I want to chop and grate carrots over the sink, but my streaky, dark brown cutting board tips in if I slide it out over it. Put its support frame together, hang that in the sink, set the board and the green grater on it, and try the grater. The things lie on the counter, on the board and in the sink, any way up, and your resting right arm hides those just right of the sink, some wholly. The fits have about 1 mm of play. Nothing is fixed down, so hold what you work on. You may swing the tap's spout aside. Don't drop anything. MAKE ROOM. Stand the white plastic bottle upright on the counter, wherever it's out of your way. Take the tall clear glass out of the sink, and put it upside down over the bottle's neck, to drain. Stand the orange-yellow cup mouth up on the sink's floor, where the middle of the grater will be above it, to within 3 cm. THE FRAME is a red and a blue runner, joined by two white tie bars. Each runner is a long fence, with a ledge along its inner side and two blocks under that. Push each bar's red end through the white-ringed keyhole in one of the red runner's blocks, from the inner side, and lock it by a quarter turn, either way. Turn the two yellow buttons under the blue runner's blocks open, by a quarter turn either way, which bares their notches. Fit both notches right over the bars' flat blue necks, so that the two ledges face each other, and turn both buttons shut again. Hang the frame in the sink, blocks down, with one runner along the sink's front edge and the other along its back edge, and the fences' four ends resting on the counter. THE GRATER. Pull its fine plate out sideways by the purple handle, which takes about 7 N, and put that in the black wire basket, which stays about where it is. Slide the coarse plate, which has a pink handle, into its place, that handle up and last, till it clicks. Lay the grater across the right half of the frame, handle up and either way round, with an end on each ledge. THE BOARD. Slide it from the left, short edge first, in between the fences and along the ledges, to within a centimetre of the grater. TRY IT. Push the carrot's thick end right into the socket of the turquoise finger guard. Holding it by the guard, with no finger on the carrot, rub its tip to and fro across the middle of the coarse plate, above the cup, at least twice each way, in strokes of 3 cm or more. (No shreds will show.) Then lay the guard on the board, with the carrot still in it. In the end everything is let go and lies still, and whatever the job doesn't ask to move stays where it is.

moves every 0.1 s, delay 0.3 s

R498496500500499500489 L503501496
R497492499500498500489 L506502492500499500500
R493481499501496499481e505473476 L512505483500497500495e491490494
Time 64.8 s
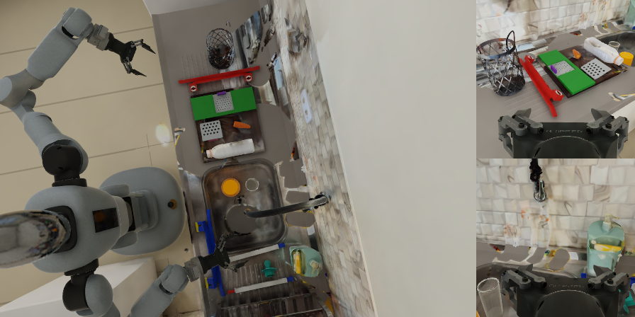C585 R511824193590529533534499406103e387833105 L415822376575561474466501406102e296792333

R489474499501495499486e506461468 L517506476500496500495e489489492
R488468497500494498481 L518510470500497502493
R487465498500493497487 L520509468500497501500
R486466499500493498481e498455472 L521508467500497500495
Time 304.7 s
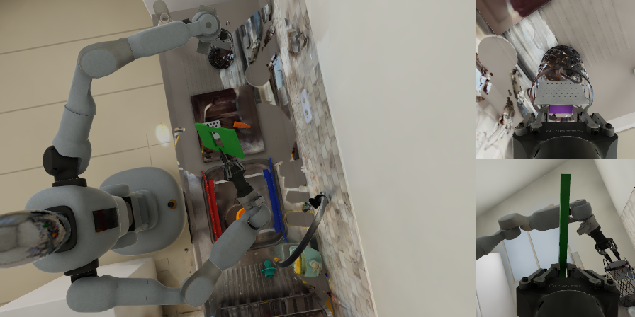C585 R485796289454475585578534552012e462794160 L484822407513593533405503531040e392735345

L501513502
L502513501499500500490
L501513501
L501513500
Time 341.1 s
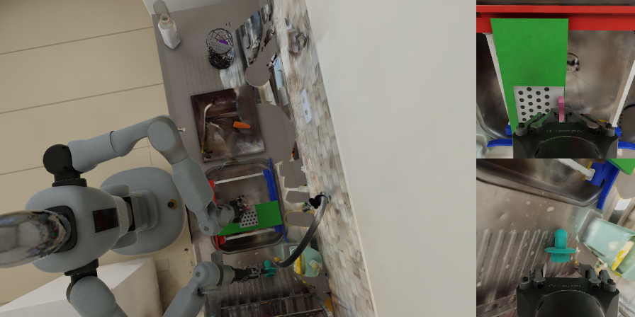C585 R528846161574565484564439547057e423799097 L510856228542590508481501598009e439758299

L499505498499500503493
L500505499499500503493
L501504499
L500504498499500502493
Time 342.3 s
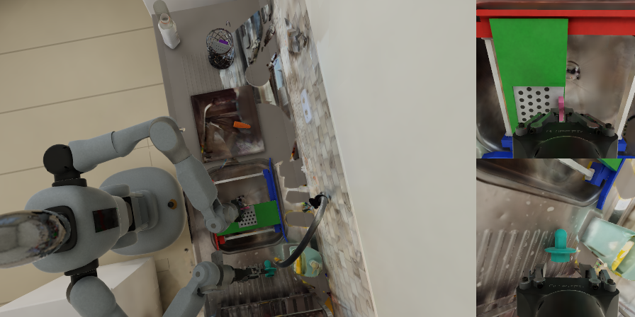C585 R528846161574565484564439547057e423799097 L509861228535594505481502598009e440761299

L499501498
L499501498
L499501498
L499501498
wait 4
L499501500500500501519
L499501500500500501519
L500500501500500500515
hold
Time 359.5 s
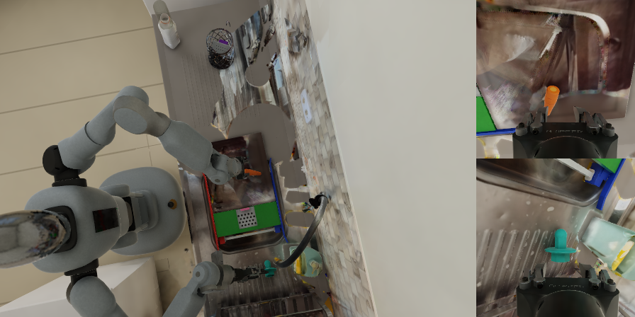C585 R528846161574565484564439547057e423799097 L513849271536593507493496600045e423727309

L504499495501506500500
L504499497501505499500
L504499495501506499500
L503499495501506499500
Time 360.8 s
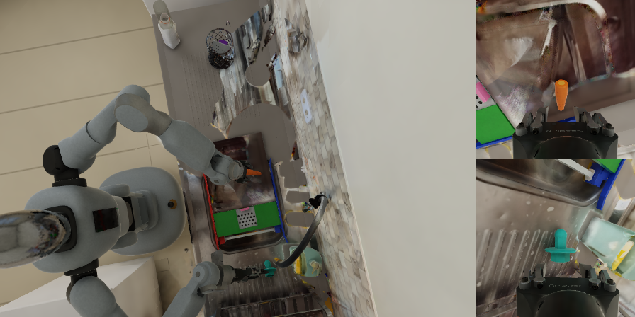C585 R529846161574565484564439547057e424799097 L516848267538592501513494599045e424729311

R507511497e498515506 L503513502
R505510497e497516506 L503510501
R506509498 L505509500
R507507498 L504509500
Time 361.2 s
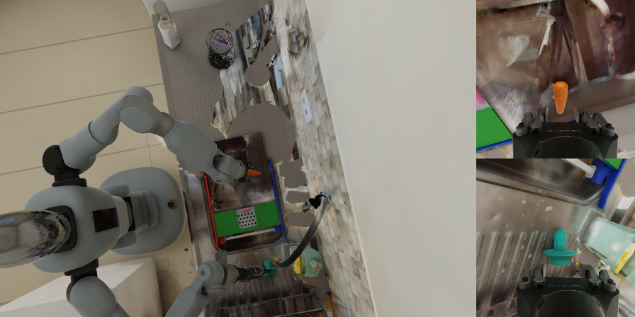C585 R532850160574565483564439546057e425801099 L517852267538592501513494599045e426732311

R506505498 L503507500
R505505499e499511505 L503505501e503508503
R505505498e498514506 L503506500e503509504
R504506499 L502506500
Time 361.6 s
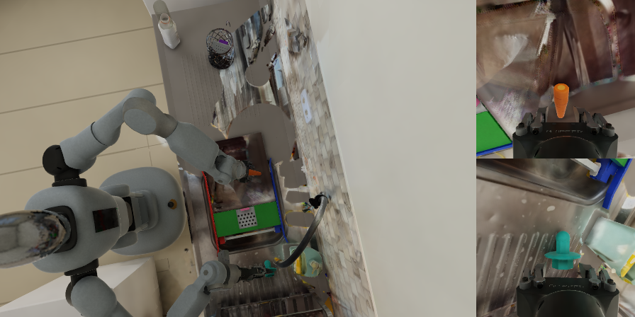C585 R534853159574565483564439546057e424806100 L518856267538592501513494599045e427734310

R503504498 L502503501
R503503498 L502503501
R504503498 L503504501
R503503499500501500460e498510505 L502504500500500499460
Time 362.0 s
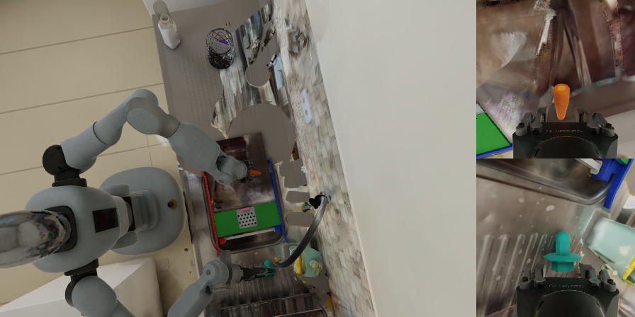C585 R536854159574565483565439546057e423809102 L519858267538592501513494599045e428737310

R501502500500501500460e498509504 L501502500501500499460
R499502501501500501460 L499501500501500500467
R499501499500500501463 L498501499500500501481
R499501499500500501463 L498501499500500501481
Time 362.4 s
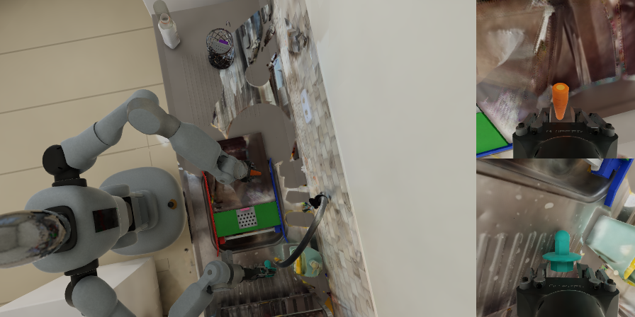C585 R537855159574565482564439546043e423811103 L520859268539592501513494599027e429738310

R499501499500500500463 L498501499500500500481
hold
hold
hold
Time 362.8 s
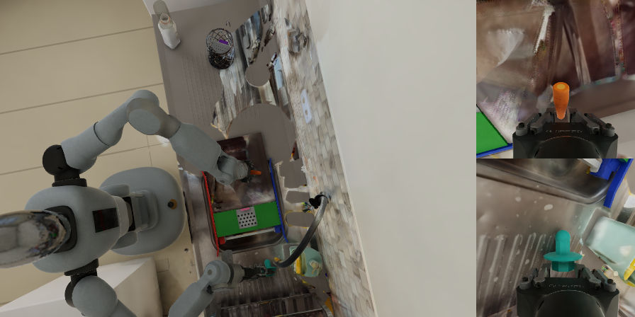C585 R537855159574565483565439545038e423811103 L520859268539592501513493599021e429738310

hold
L499496500
L499491500
L502483499498499501490
Re497509504 L504477498497497502490
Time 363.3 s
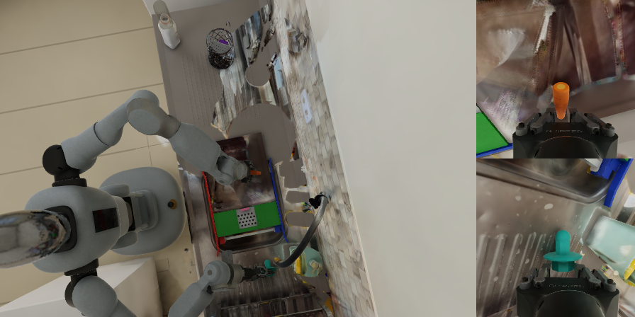C585 R537855159574565483565439545038e423811103 L520859267539592501513493599021e429737310

Re497511505 L508480494492493503490
R500501502 L510485490489491504490
R500496502 L510492490487489506490
R500492502 L510494489486488507490
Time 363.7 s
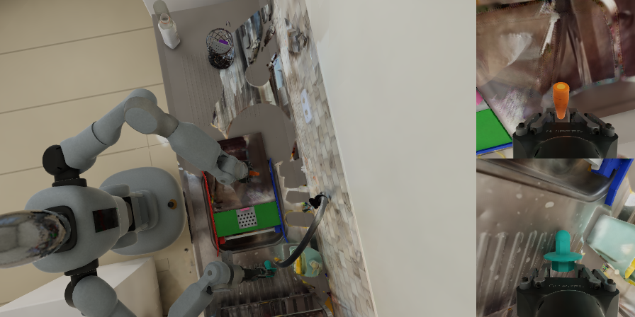C585 R537855158574565482565439545038e423812103 L518854265535594498511498599021e428735310

R498483504502500501490 L511494489486488507490
R498475506504500501490 L511494489487488507490
R496470512508501501490 L511494489487488507490
R492473516512502503490 L511495488486488507490
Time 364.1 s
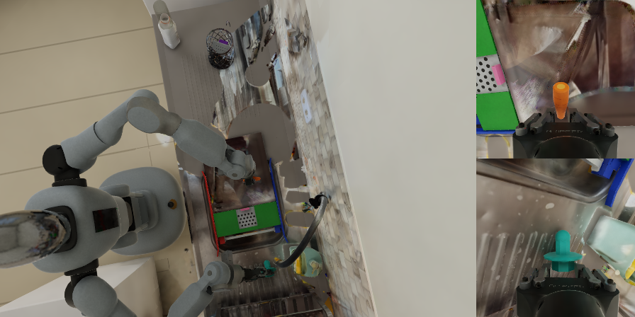C585 R536855159572567483566440545038e423813104 L519852260525596485495517598021e429738311

R489477522516502504490 L511495488486488507490e505521504
R489478524518502504490 L510496489487488507490e505523505
R489480525518500504490 L510495488486488508490
R490482525518499504490 L510495490486488508490
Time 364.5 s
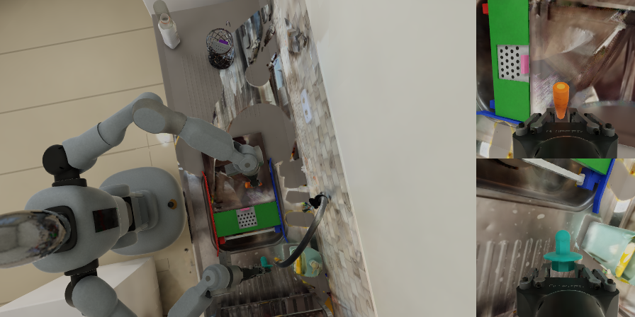C585 R532848164567573491571439535038e424812104 L521851253517594469476534591021e431744311

R492483524518499503490 L511495490487488507490
R494484524518499502490 L509496488487488507490e502525506
R494485524519498502490e491505497 L508496488486488508490e501528507
R495486524519497502490e490504496 L508496488485488508490
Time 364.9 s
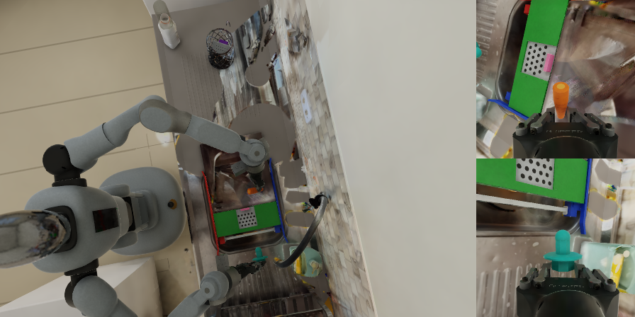C585 R526842177560579514577439517038e422814104 L523849247511586451455548575021e433754312

R497486519517497502490 L510496491486487508490
R498488520518496502490 L509496490486487508490
R500490519518496502490 L508498491487488508490
R501491518518496502490 L508498491487488508490
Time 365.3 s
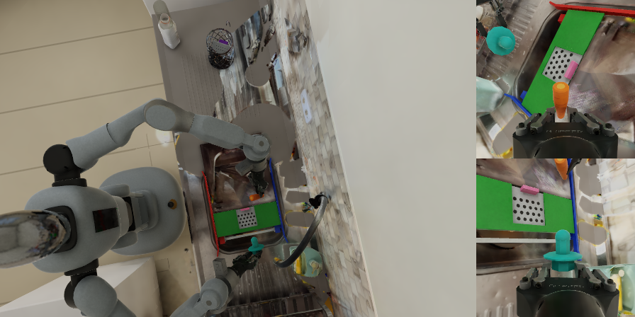C585 R521838189554575538580440505038e419817104 L525848239510576436438555556021e434763313

R502491518518496501490 L508497489486488508490e497523505
R503493518518495501490e492514508 L507497490486488509490e497523506
R503494518517494502490e495512509 L507497489486488509490
R505495516517494502490 L507497489486488508490
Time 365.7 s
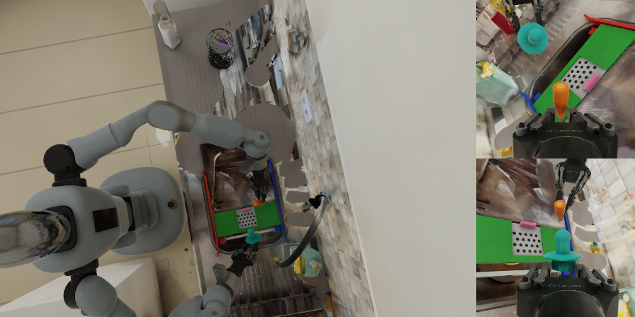C585 R519835198548566558582442498038e417822107 L527847234512565425425556536021e434769314

R506494517517494502490 L506497489487489508490
R507496516517494502490 L504499489487490508490
R507496516517492502490 L504498491490492506490
R508497516516492503490e510509519 L502500496494494504490e499499501
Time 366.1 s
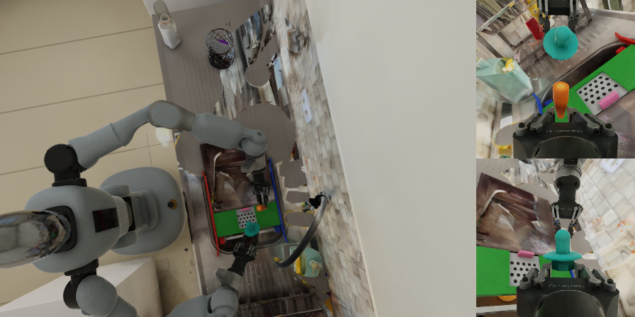C585 R518832209538550578584446494038e416827111 L529845229518551416415551512021e433777316

R510497515515492503490e515505520 L502498499497497502490e502492499
R509498516515491502490
R510500515514491503490
R511502512512492503490 L502499501
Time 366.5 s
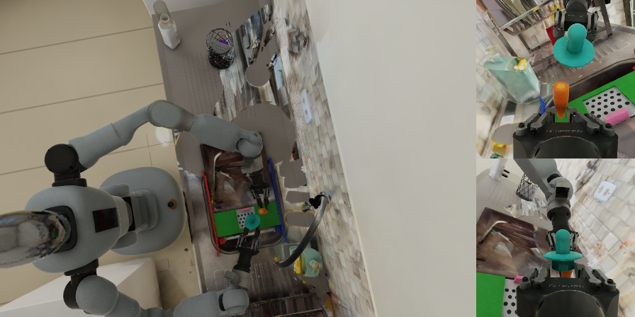C585 R518829218524531592587452493038e419832119 L530845226523541412410544497021e432780317

R511501508509495502490e517495514 L502499502
R509502506507496502490e515492509 L502499501
R508504503505496501490 Le503491497
R508502503505496501490 Le503491496
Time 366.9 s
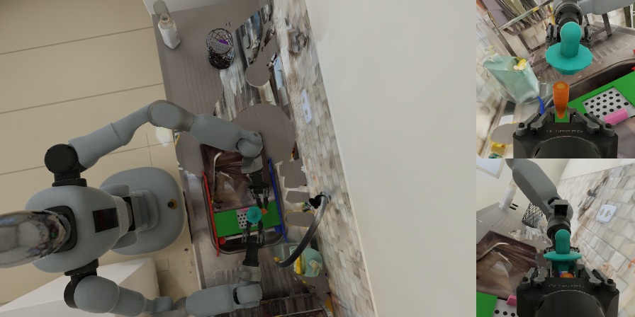C585 R520828225510513599590456497038e427833128 L530845226523541412410544497021e432779317

R507502503504497501490
R506501503504497500490e512491504
R506501503504497500490e512489502
R507505502502497501490
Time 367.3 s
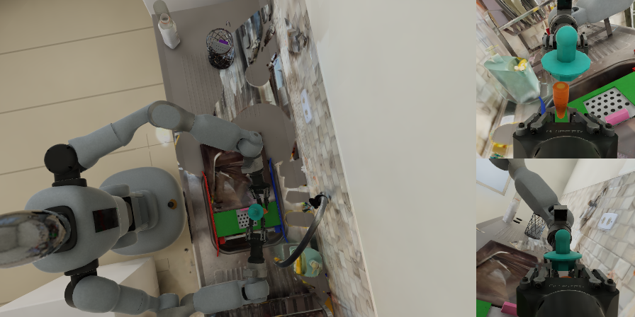C585 R521828228502506600591458501038e433830132 L530845226523541412410544497021e433777316

R506504500502499500490
R504502500
R502502498e501498498
R502502498e501498498
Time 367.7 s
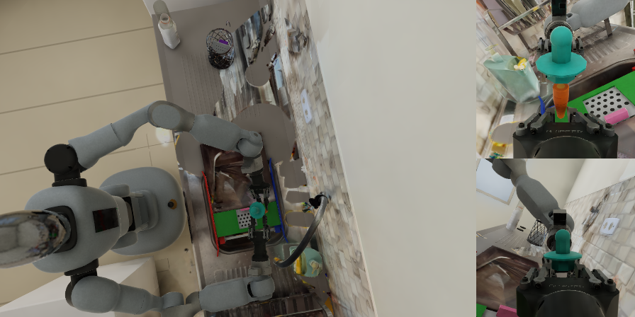C585 R523828230497501600591459504038e437826134 L530845226523541412410544497021e433777316

R502503497
R503501497
R501502499
R500502500
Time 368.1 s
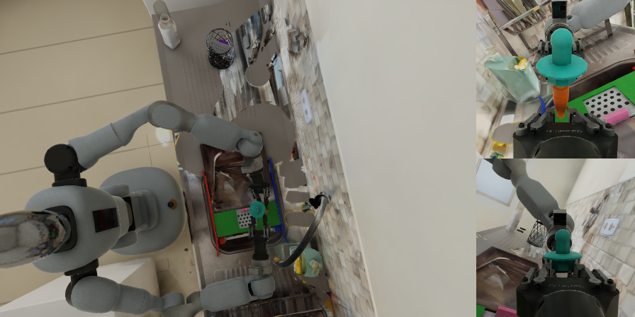C585 R523828230496500600591459503038e438826134 L530845226523541412410544497021e433777316

hold
hold
hold
L499498501501500500490
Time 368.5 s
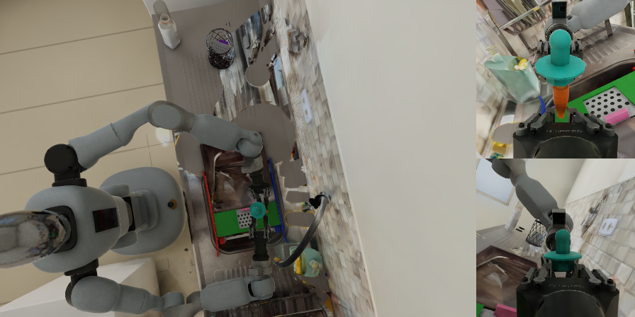C585 R523828230497500600591459503038e438826135 L530845226523541412410544497021e433776316

L499496502502499499490
L498494503
L496496503
L496497503502500500490
L496496503e498487504
L496495502
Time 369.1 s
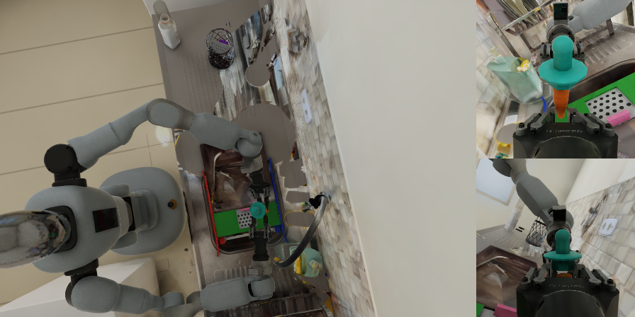C585 R523828230497500600591459503038e438826135 L531843227525542413411545497021e432774317

L496497501
L495497500
L497497501
L497497501
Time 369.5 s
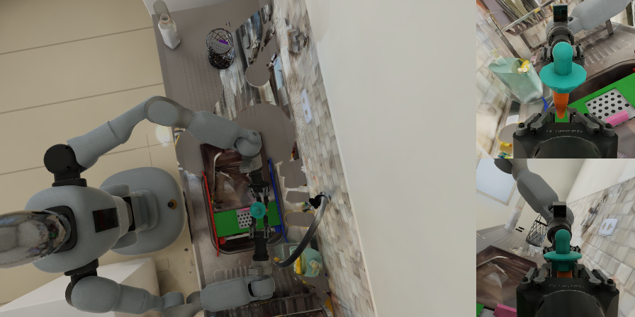C585 R523828230497500600591459503038e438826135 L530841227525544414411546497021e432771319

L496496500
L496495500
L497496500
L497496500
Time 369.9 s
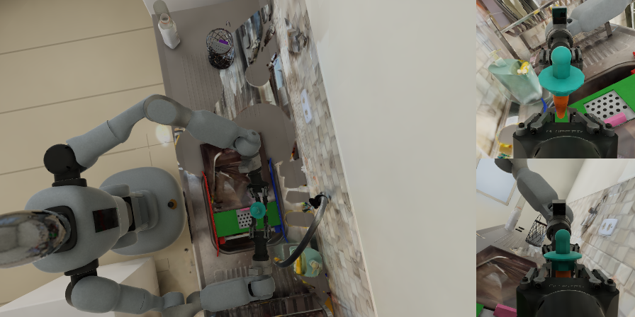C585 R523828230497500600591459503038e438826135 L529840228525544414411545497021e431769320

L497494500e498491502
L497493500e498490502
L497495499
L497494498
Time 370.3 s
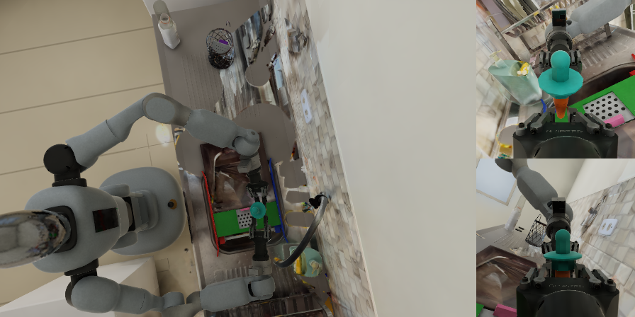C585 R523828230497500600591459503038e438826135 L528838228525544414411545497021e430768321

L497494499
L496493499
L497494499
L497494499
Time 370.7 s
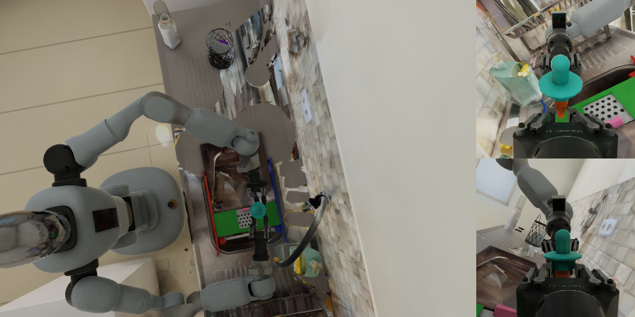C585 R523828230497500600591459503038e438826135 L527837228525544414411545498021e430766321

L496492499
L495491499
R501502499 L496492498
R501503498 L500500500500500500490
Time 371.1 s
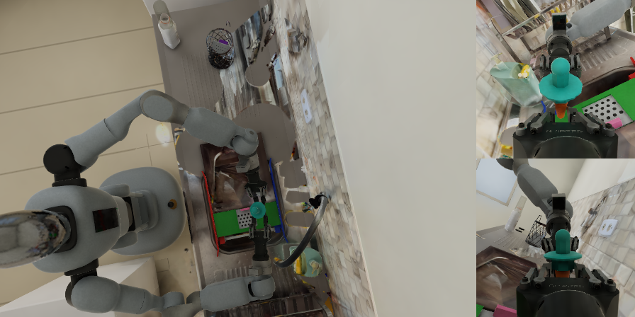C585 R523828230497500600591459503038e438826135 L527836228525545414411545497021e429765322

R502504498 L500500500
R502504498
R501504498
R501504498
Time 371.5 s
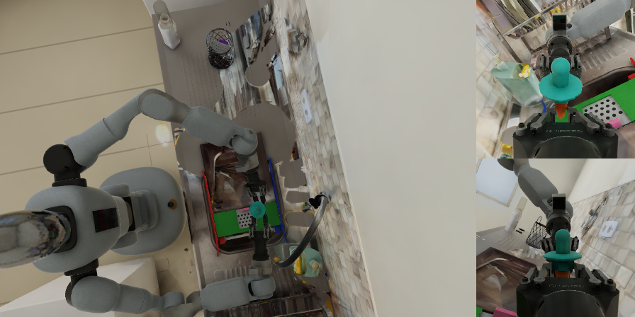C585 R523827231496499600591458503038e438826135 L526835229526545414411545497021e429764322

R501504498 L500500500
R501503498 L501502499
R502503498
R501502498
R501502499 L500500500500500500525
R501502499 L500500501500500500525
L500500501500500500521
R500496501 L500501501500500500506
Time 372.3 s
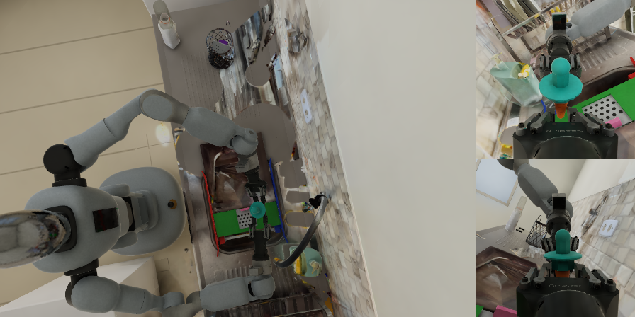C585 R523828230497500600591458503038e438826135 L527836228525545414411545497021e429764322

R500496502
R500496502
R500497501
R499498501 L499499504
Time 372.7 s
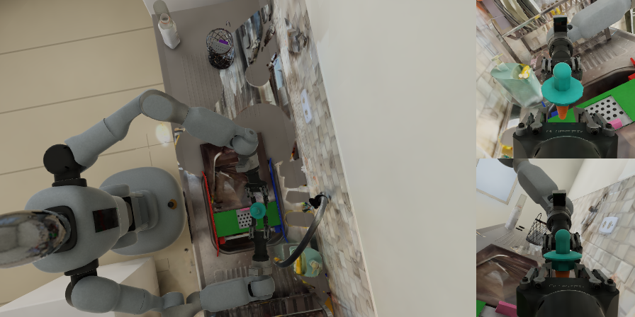C585 R523829229497501600591459503038e438826134 L527835228525544414411545497044e429764322

L498497507
L496493514
L493489517501500500500
L492486522504498500500
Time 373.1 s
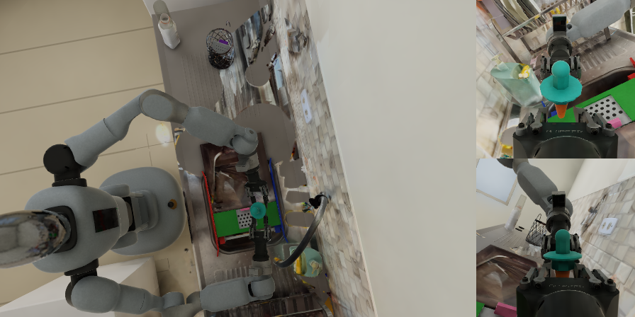C585 R523829230497500600591459503038e438826135 L527835229525544414411545497044e428764323

L491485522506497501500
L489481517508497501500
L487480512510496501500
L486475500512496500500
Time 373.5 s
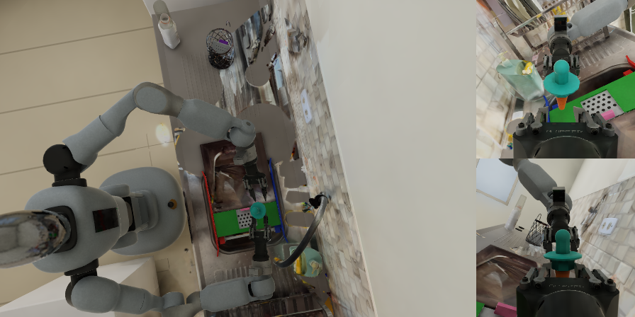C585 R523829230497500600591459503038e438826135 L525831238527548416411545496044e424759328

L484474492513496501500
L483475483513496501505
L484477480513495500505e492469492
L484481476512496500500e496473488
